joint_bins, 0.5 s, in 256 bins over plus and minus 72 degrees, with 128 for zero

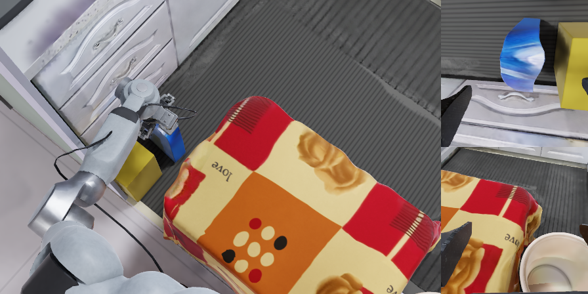R joints -114 77 73 134 20 -29 -41, 307 -326 230, 79 23 -56, 28 -96 0, 100. L joints 55 -61 -34 -62 69 -13 61, 410 514 -117, 18 12 -98, -98 -5 -19, 100. Camera 99 31 1272, 25 20 -95, 63 -78 0

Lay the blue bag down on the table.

128 128 128 128 128 128 128 255 105 126 146 172 142 114 108 255
